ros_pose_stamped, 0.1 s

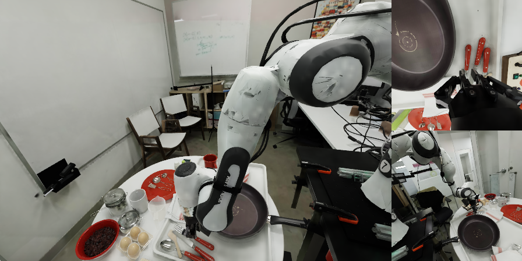R 587 126 52, -2 -4 -100, 19 98 -5, 27. Camera 400 492 712, 33 -83 -44, -94 -33 -8
pose: {position: {x: 0.5873, y: 0.1255, z: 0.0521}, orientation: {x: -0.098, y: -0.995, z: 0.022, w: 0.008}}
gripper: {position: 0.0270}

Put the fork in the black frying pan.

pose: {position: {x: 0.5908, y: 0.1243, z: 0.0512}, orientation: {x: -0.106, y: -0.994, z: 0.028, w: 0.005}}
gripper: {position: 0.0272}
